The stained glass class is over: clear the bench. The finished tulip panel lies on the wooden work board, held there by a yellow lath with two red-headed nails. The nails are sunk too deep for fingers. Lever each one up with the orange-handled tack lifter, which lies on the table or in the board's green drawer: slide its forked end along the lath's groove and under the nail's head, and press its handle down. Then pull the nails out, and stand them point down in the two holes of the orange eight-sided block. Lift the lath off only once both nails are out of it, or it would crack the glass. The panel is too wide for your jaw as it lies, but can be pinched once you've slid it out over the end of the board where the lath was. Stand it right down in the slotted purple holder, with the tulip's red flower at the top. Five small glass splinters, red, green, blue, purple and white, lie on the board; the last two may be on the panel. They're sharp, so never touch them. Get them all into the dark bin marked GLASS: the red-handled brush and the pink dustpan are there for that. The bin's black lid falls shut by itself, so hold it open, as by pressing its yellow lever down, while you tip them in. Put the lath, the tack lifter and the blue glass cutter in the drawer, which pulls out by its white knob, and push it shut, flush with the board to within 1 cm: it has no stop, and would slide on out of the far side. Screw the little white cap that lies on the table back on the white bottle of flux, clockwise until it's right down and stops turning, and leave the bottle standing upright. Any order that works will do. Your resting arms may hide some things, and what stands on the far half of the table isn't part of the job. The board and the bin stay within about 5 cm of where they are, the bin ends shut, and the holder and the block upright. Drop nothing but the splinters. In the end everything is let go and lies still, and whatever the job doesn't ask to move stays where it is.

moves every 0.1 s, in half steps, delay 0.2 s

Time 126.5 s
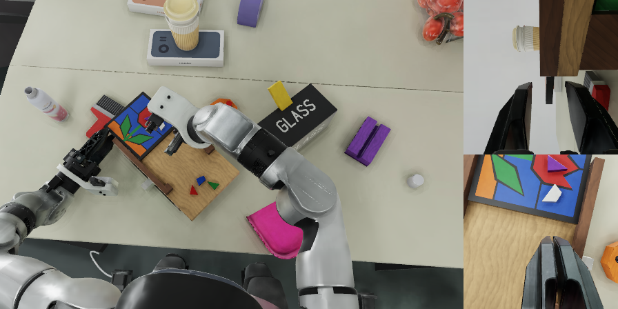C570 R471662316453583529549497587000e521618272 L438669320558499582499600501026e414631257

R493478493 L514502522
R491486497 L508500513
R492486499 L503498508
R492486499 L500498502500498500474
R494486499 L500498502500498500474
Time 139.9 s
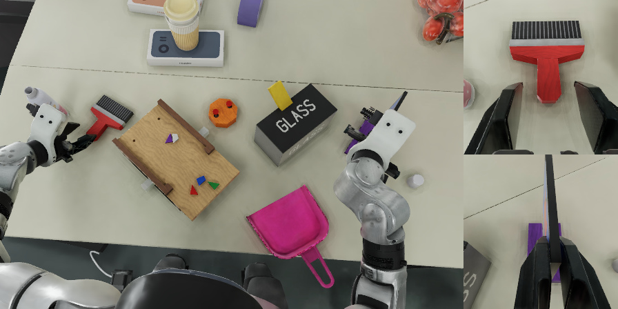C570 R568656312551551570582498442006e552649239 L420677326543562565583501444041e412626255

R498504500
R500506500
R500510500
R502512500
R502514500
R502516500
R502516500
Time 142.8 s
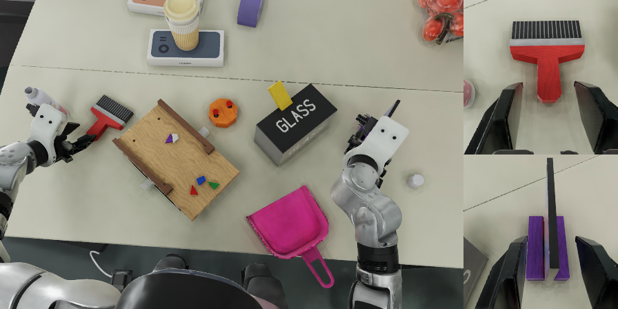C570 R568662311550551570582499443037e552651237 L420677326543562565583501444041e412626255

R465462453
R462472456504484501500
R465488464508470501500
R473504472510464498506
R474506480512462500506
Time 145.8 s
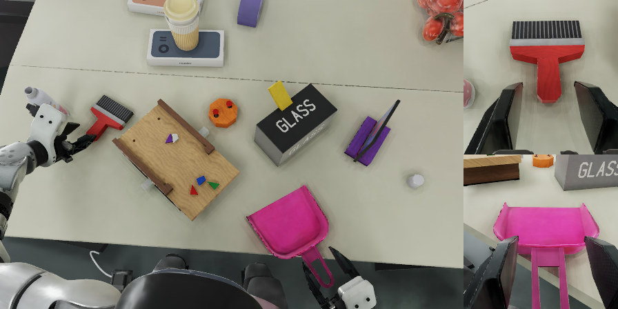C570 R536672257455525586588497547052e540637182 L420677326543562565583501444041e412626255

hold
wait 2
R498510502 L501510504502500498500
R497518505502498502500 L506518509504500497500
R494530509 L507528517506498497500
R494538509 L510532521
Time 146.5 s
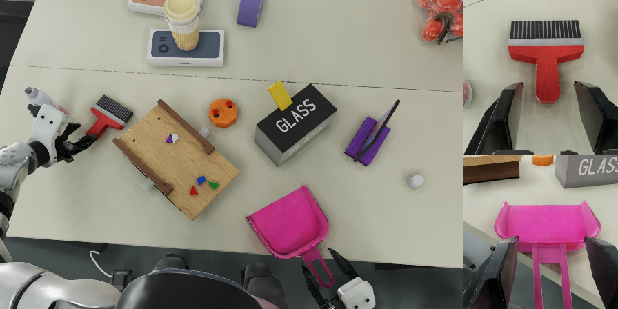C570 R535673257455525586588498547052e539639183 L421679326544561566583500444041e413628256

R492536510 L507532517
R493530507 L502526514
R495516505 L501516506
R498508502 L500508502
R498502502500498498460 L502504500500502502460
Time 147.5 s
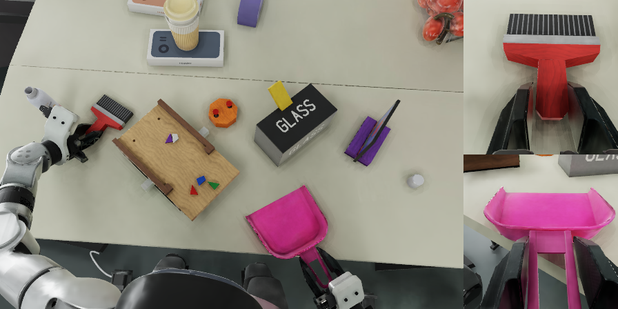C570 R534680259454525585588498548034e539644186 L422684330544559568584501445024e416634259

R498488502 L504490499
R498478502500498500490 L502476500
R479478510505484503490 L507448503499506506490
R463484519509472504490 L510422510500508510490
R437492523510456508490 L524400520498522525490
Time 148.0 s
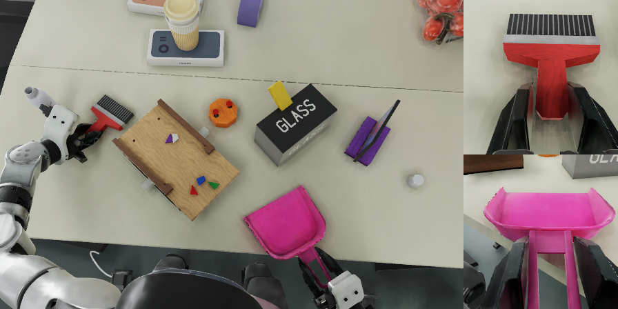C570 R533678260451525583586498551034e540644188 L422681330544561566582502443024e415630259

R425500522508448509490 L537394526494534536490
R423502524505450507490 L536402520492540548490
R429506521503456506490 L526418512489540553490
R438506527501474504490 L523432504490540555490
R445506534498488502490 L523438502490538557490
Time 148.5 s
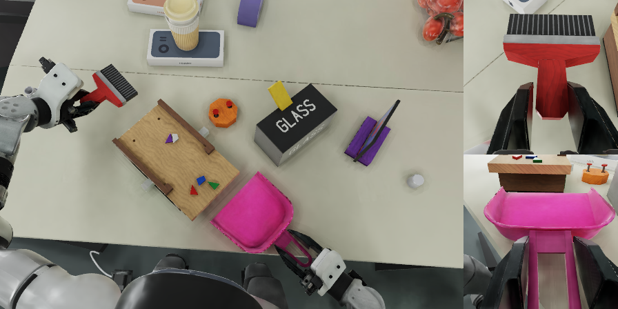C570 R518676267423515562563497578034e545650197 L431656336542572555562521425024e416617263

R457504532 L520448496492538556490
R466500526 L524450496492540556490
R480498516 L527458491491540554490
R489496508 L529462491493542554490
R495494505 L526472485496540556490
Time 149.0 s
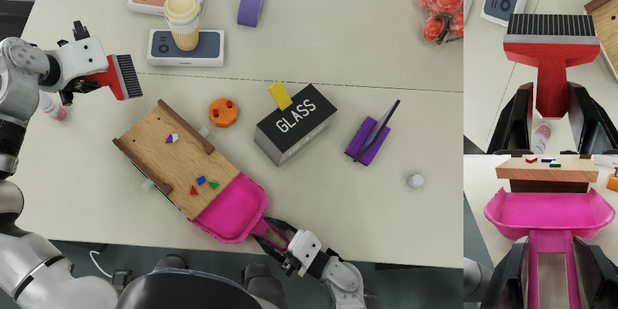C570 R509678273420515558558499581034e545653203 L439643336525589539522534409024e422609270

R497494505 L534476484496544556490
R497494505 L537484477495544554490
R498496502 L538490475495544554490
L537498469495544554490
L541502468497546553490
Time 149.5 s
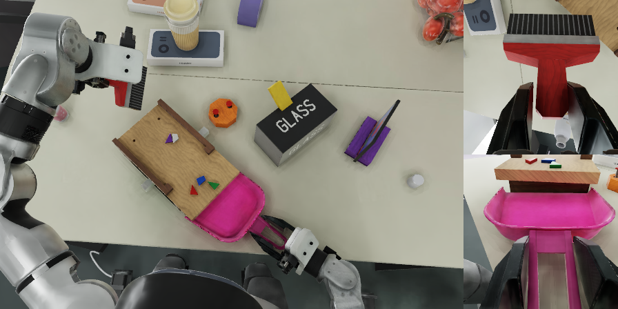C570 R509677273420515558558499581034e545654203 L446639331498595531479530407024e428605274

L544514462497546553490
L543522458497546553490
L541528456498540547490e521478506
L537530459501536540490e526478508
L525528469501524528490
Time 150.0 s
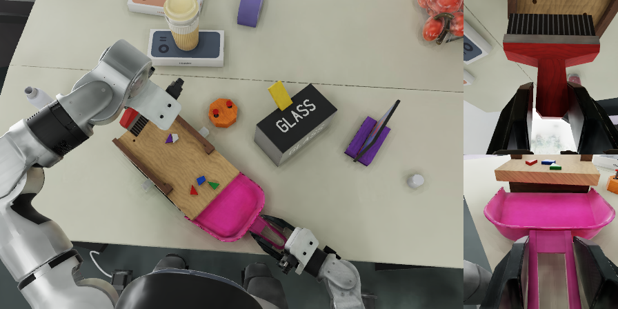C570 R509677273420515558558498581034e545654203 L455644321471590532439509421024e431603276

L517524479499516518490
L511504494503508508490
L508496501505504503490e508488501
L505494503e506488499
L507494503
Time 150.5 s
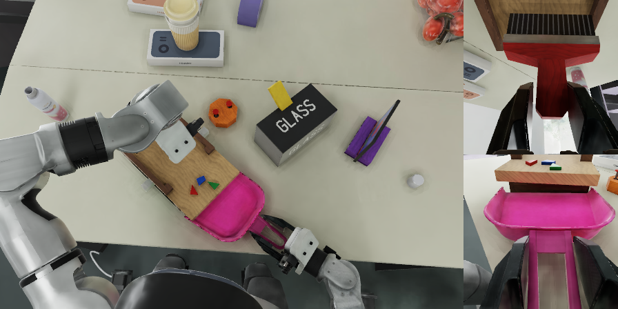C570 R509677273420515558558498581034e545654203 L457649316463586535430498429024e434601277

L507496503
L509494504
L507494505
L505494505
L503496504
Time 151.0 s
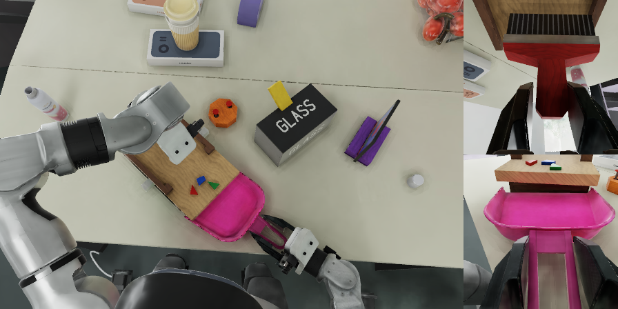C570 R509677273420515558558498581034e545654203 L458649316462586535429498429024e435600277

hold
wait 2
L502510502502500498490
L505522503503498493490
L506530499
L505530495e511496502
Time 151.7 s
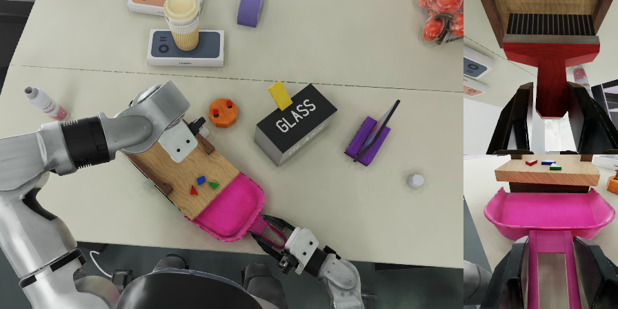C570 R509677273420515558558498581034e545654203 L459650317464586537430501429024e436600277

L512518488e516484501
L514514475
L524512463
L533510457
L538508452
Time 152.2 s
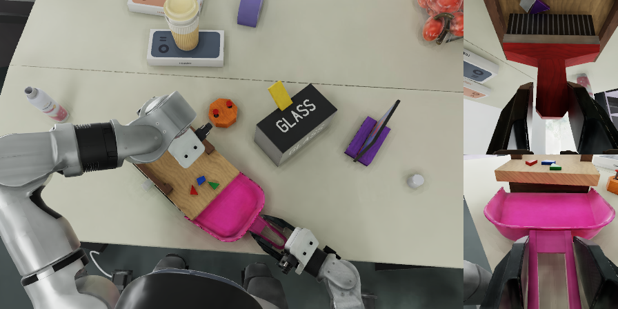C570 R509677273420515558558498581034e545654203 L462652315466586539430504429024e438598278

L537510449e543478504
L536508449e547474502
L530508452
L528512452496494501490
L533506456
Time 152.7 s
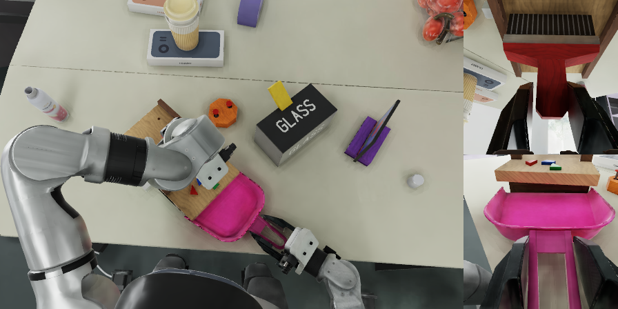C570 R509677273420515558558498581034e545654203 L473653305466586538429503430024e449595279

L535502455e552486495
L535504455e555486492
L533504456
L531506456496494503490
L533502457
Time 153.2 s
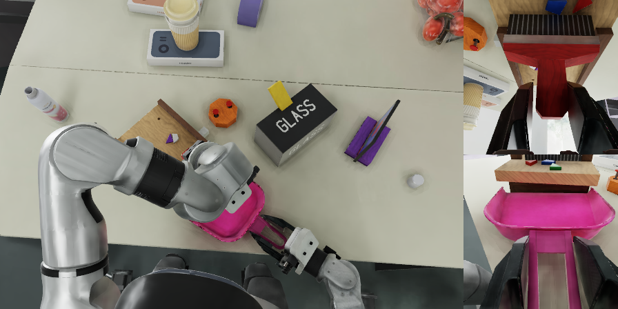C570 R509677273420515558558498581034e545654203 L481653296466586539429504430024e459593278

L533502457
L528502464e544492482
L521502472e535490479
L507496484496494501490
L495492495
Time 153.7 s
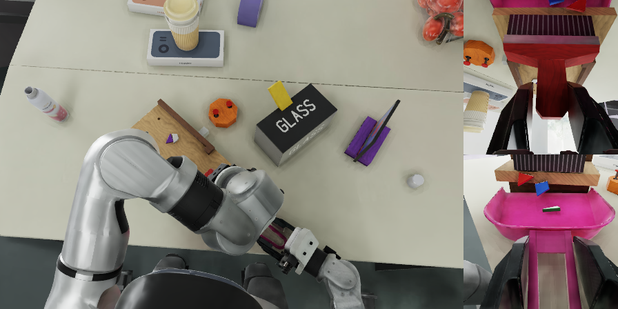C570 R509677273420515558558498581034e545654203 L490653287466586539428503430024e470593275

L491476504
L489466504
L488470502
L490482502e491470481
L490494502e495480485
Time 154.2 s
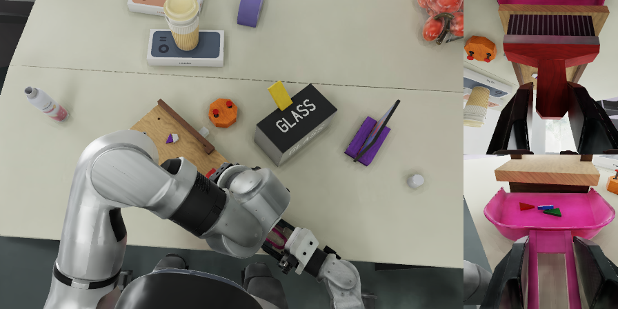C570 R509677273420515558558498581034e545654203 L491647287466586539429504429024e470588272

L490502500
L490508500
L491504504
L491504504
L492504503
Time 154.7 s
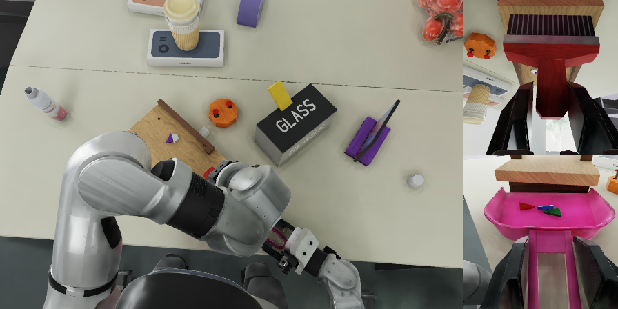C570 R509677273420515558558498581034e545654203 L491645286466586538429503430024e469585270

L494504501
L496504501
L496502501
hold
hold
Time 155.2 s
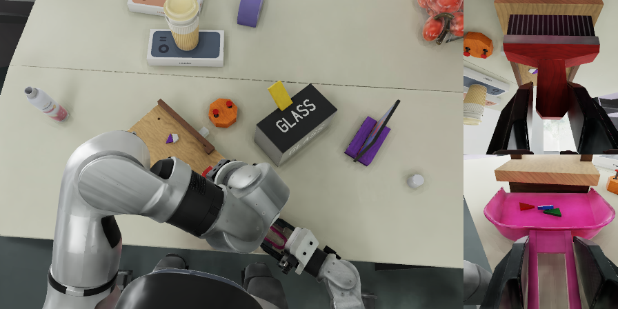C570 R509677273420515558558498581034e545654203 L490646287465586537430502428024e469585270

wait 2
L493496507
L486492515
L470484534
L456478551
L434480573
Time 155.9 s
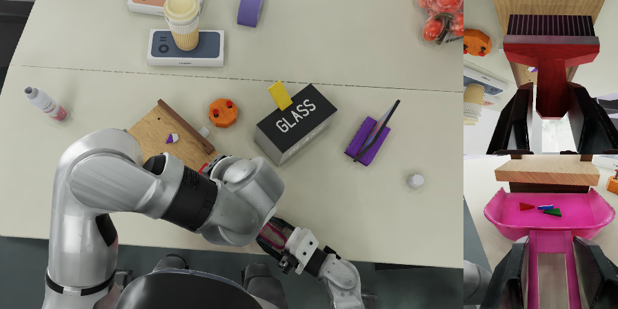C570 R509677273420515558558498581034e545654203 L488645289465587536431502428024e466584271

L420488587503506504490
L413502595503506504490
L412514597503506504490
L426522586503504504490
L438524576503504504490e473520509
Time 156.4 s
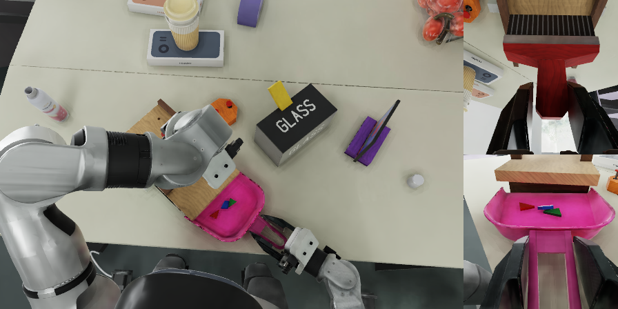C570 R509677273420515558558498581034e545654203 L472643305466587535432502427024e450584272

L461518554503504504490
L474510537
L489504520
L498498513
L503494508
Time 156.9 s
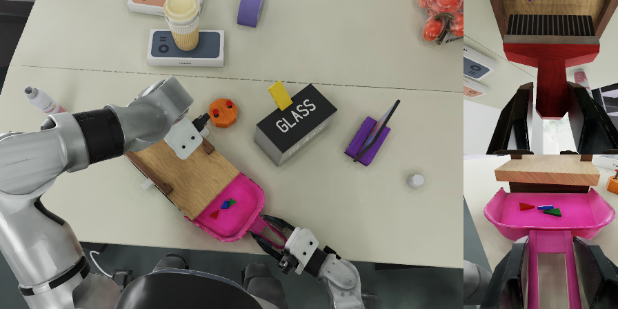C570 R509677273420515558558498581034e545654203 L460649318464587535431501428024e444588274

L505494505
L505494505
L505494505
L505494503
L504496501
L502496502
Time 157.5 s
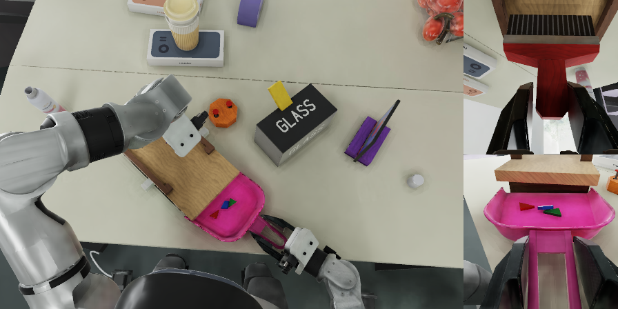C570 R509677273420515558558498581034e545654203 L460648318464586536431501428024e443588274

L502496502
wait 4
L500512500
L500526498500502498490
L501534496
L501534494
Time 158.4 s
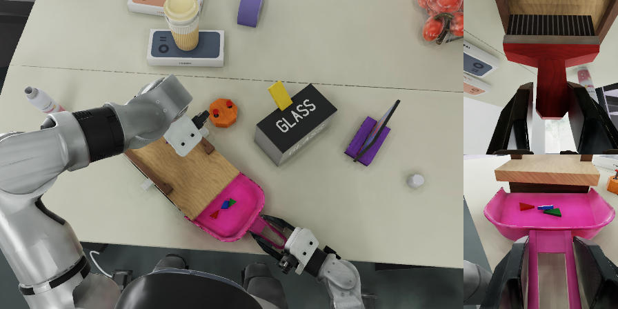C570 R509677273420515558558498581034e545654203 L460649319465586537430502428024e444588274

L508522486
L516512477
L528506462
L534504453
L537504447
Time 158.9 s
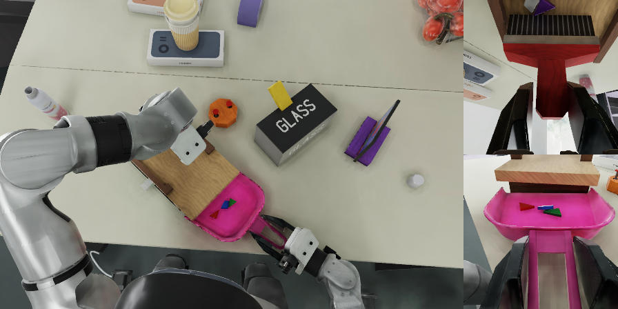C570 R509677273420515558558498581034e545654203 L464653316466586538429503429024e446590275

L535504447
L535504447
L533504447
L536504449
L538504451
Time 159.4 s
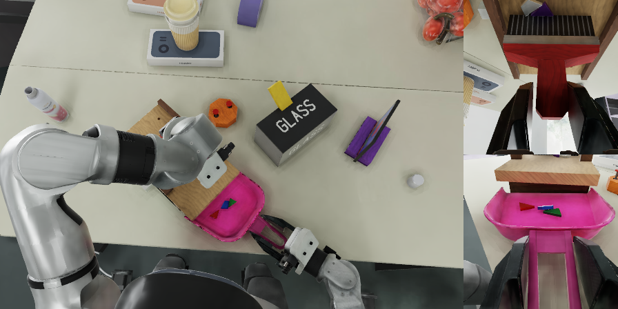C570 R509677273420515558558498581034e545654203 L472653306466586538429503430024e452588275

L541502454
L539502456
L542502462
L545502466496494499490
L547502469498494498490
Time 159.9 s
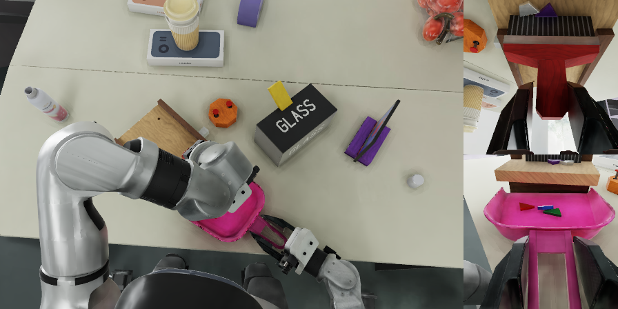C570 R509677273420515558558498581034e545654203 L483653296466586538428503431024e463589275

L548502471
L527502481
L522502486
L520502486
L514496489
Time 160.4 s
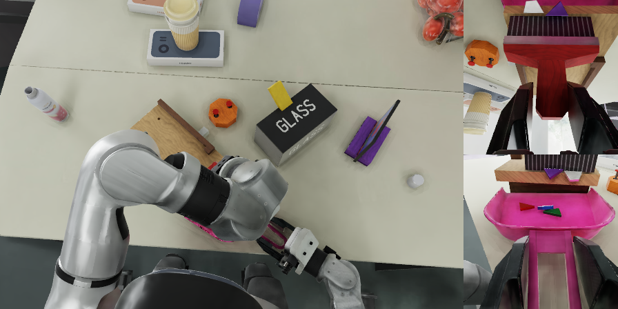C570 R509677273420515558558498581034e545654203 L492653291467586538429503430024e471590273

L501488496
L492474501
L491464504
L490470502
L490480502
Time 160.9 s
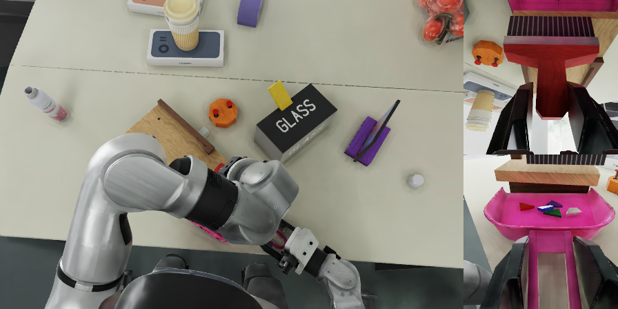C570 R509677273420515558558498581034e545654203 L494649290467586538429504429024e473588271

L491492504
L492498503
L494502503
L494502503
L494502503
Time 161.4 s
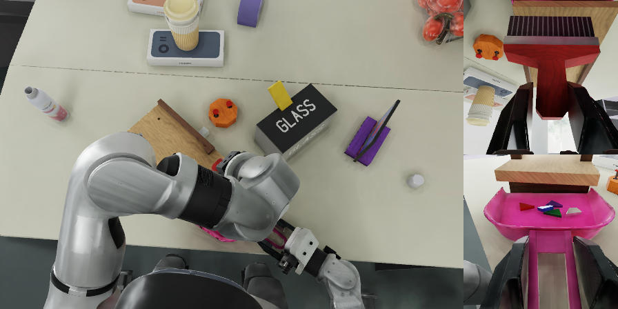C570 R509677273420515558558498581034e545654203 L494646290467587537429503430024e471585270

L494502503
L494502501
L496502501
hold
hold
hold
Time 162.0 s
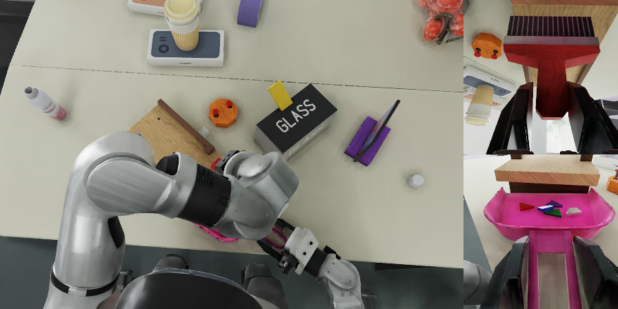C570 R509677273420515558558498581034e545654203 L493646290466587537430503429024e471585270

hold
R508500490 L504498511503500495490
R519500482502500502490 L510494523506500491490
R540498464503500504490 L526486554515502479490
R556498451505498505490 L540480578523502469490
R555468456 L554472608531502460490
R547440465 L561466625538502452490
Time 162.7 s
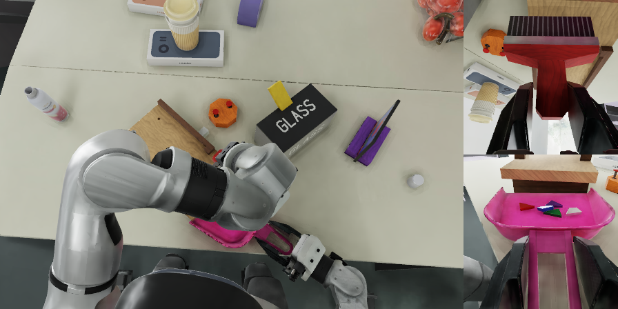C570 R514677268419513557557499582034e546651200 L496644298475587542431514429024e469587272

R539414491502506502490 L565460637541502448490
R539408513503510504490 L568456638543502446490
R551416536502516502490 L567454624540504450490
R561428544502520500490 L560454609537504457490
R572444552500526500490 L546460575529504468490
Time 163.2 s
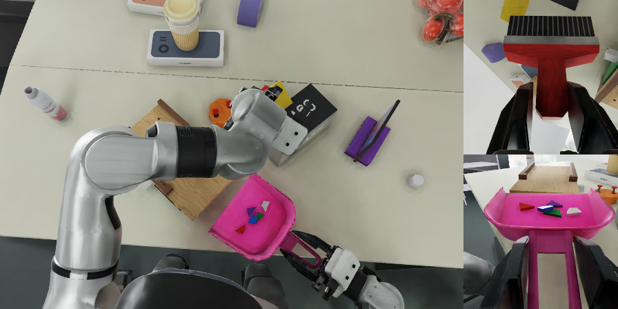C570 R523664265420512559559498580034e552642195 L508640323502579562442551436024e466593277

R579454555500528500490 L532464553520502478490
R586474558498530500490 L521472525512502488490
R592490561498530498490 L516480511507502493490
R590514557498530498490 L511486502505502495490
R586530552498528498490 L510488500504502497490
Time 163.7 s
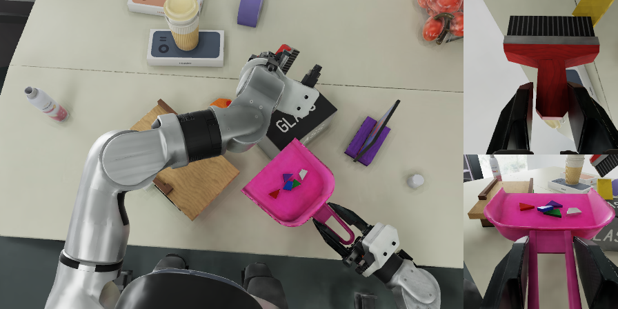C570 R537654276431511572572498569034e557638198 L514636336515567572453569445024e468599279

R568536537498522498490 L508488501
R549536524495516497490 L508486501
R526522510497508496490 L506488499
R515510503 L506490499
R510500500 L504494499
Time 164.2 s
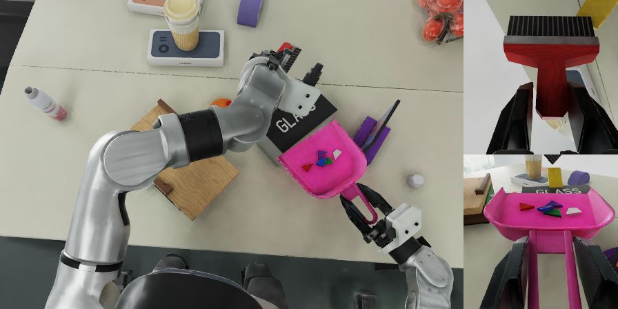C570 R551660285444512582583500556034e558642205 L515635336516566573453570446024e469599279

R508498501
R508496501
R509496503
R509496503
R506496501
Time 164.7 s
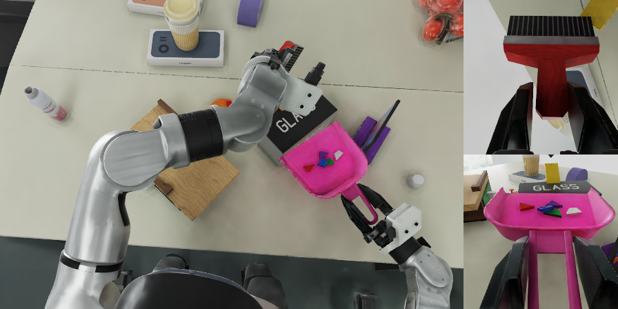C570 R551660285444512582583500556034e558643206 L515634336516566573453571447024e469599279

R504498499
hold
hold
hold
L500510502
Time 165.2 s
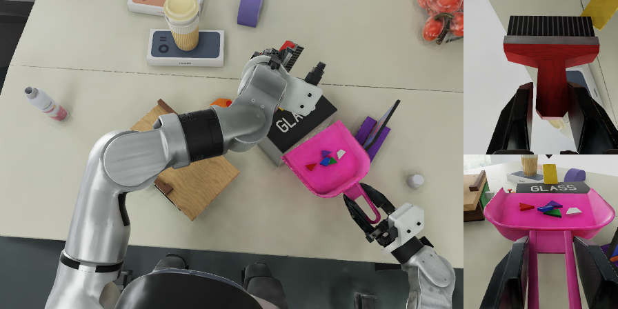C570 R552660285445512583583498556034e558643206 L516634336516566573453571447024e469599279

L501520504500500498490
L499532506
L497538507
L493536507
L492534510
L491528508
L493528505
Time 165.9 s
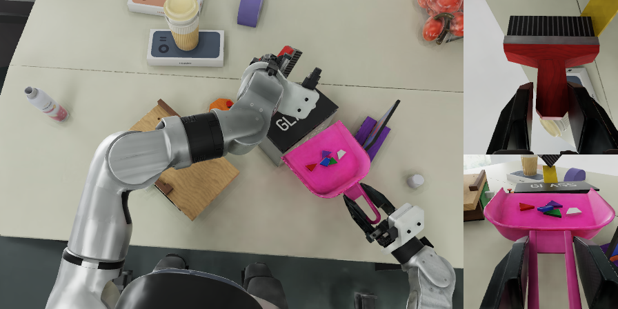C570 R552660285445513583583498556034e558643206 L515640338518565574454572447024e469603280

L492528503
L494528503
L496526501
L498526498
L497526496
